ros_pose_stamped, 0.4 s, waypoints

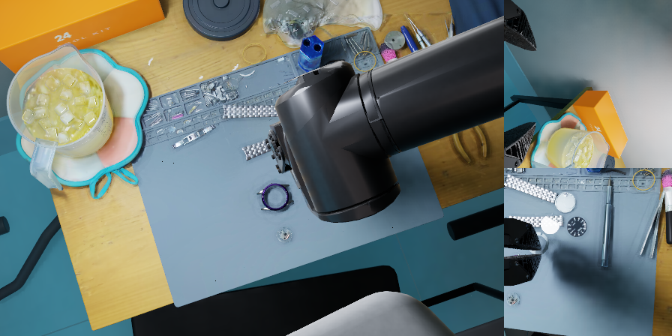R 334 -72 40, 1 -1 -100, -97 -23 -1, 4. L 376 446 167, 75 -29 -59, -38 -92 -3, 92. Camera 192 19 962, 16 -3 -99, -17 -99 0
right_pose: {position: {x: 0.3338, y: -0.0720, z: 0.0403}, orientation: {x: -0.784, y: 0.620, z: -0.009, w: 0.001}}
right_gripper: {position: 0.0041}
left_pose: {position: {x: 0.3758, y: 0.4463, z: 0.1672}, orientation: {x: 0.874, y: -0.180, z: 0.446, w: 0.077}}
left_gripper: {position: 0.0924}

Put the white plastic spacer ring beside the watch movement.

right_pose: {position: {x: 0.2518, y: -0.0028, z: 0.0329}, orientation: {x: -0.744, y: 0.669, z: 0.000, w: 0.003}}
right_gripper: {position: 0.0000}
